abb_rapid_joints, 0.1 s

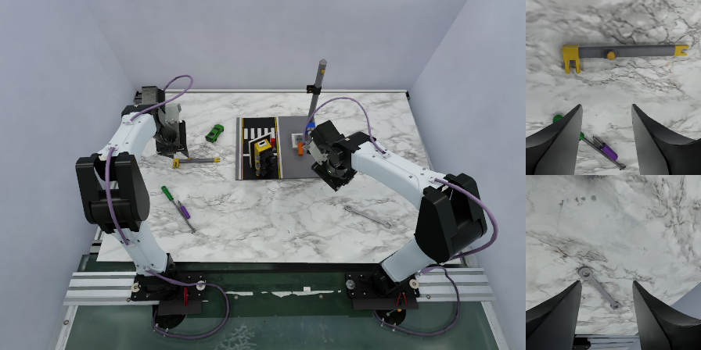R joints 29 94 68 -53 18 -16, 291 -214 93, 32 -19 -93, 62 -70 35, 47. L joints 3 106 84 -48 7 -3, 395 307 95, 35 -8 -93, 7 -99 12, 45. Camera -108 40 840, 49 -1 -87, -1 -100 0
T_ROB_R: MoveAbsJ [28.9,93.6,67.9,-52.6,18.5,-15.8], vmax, fine, tool0;
T_ROB_R: g_MoveTo 46.8;
T_ROB_L: MoveAbsJ [2.9,105.7,84.0,-47.6,7.2,-2.8], vmax, fine, tool0;
T_ROB_L: g_MoveTo 45.1;

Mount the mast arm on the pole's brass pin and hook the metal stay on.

T_ROB_R: MoveAbsJ [26.7,96.9,71.0,-67.9,15.1,-31.3], vmax, fine, tool0;
T_ROB_R: g_MoveTo 47.7;
T_ROB_L: MoveAbsJ [4.5,115.7,93.9,-58.9,-0.2,3.2], vmax, fine, tool0;
T_ROB_L: g_MoveTo 44.5;
